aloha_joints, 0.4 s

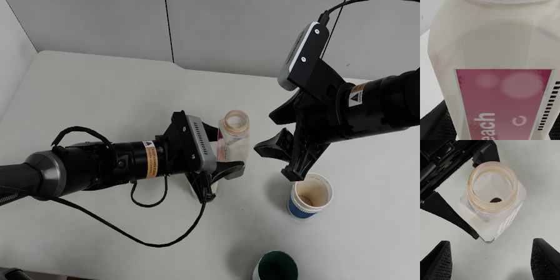R joints 37 81 -74 24 56 -43, 249 -25 314, 21 60 -77, 94 -34 -1, 52. L joints -25 85 -30 61 -44 -37, 266 33 219, 40 -84 -37, -90 -43 0, 57. Camera -9 36 717, 50 5 -86, 11 -99 0
[-0.429, 1.486, -0.526, 1.071, -0.761, -0.654, 0.57, 0.640, 1.412, -1.290, 0.424, 0.973, -0.754, 0.52]

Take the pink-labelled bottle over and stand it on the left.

[-0.019, 1.398, -0.418, 1.218, -0.862, -0.698, 0.52, 0.545, 1.175, -1.108, 0.423, 0.920, -0.683, 1.00]
